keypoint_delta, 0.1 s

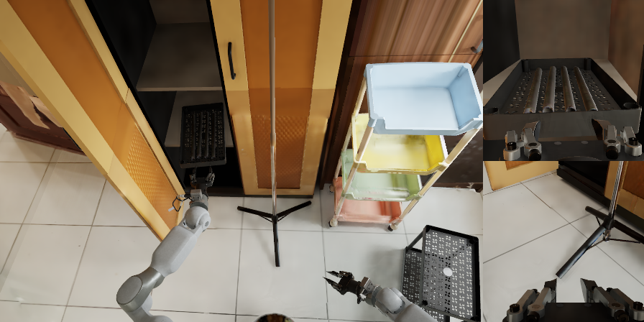R 235 1501 391, -61 61 49, 63 0 78, 28. L -289 1288 834, -3 23 97, 100 -1 3, 62. Camera 1839, -7 83 55, 100 9 0

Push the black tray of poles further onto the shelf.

R500500500497500497503500504 L495510534505500501496499501
